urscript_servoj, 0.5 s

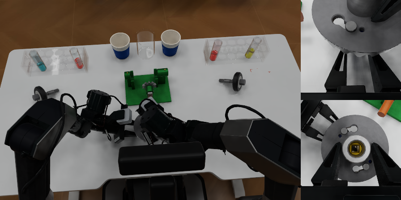R joints 58 111 -64 3 -18 20, 273 3 81, 54 34 -77, 52 -85 -1, 46. L joints -27 122 -44 -25 -52 48, 279 47 25, -4 -86 -50, -100 5 0, 28. Camera -31 16 819, 47 -2 -88, -7 -100 -1
servoj([1.0171, 1.9439, -1.1094, 0.0566, -0.3163, 0.3487]) # right
rq_move(131) # right
servoj([-0.4694, 2.1207, -0.7714, -0.4377, -0.9086, 0.8439]) # left
rq_move(178) # left

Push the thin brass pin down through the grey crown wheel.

servoj([1.0408, 1.8393, -1.1150, 0.1531, -0.3277, 0.3686]) # right
rq_move(127) # right
rq_move(255) # left
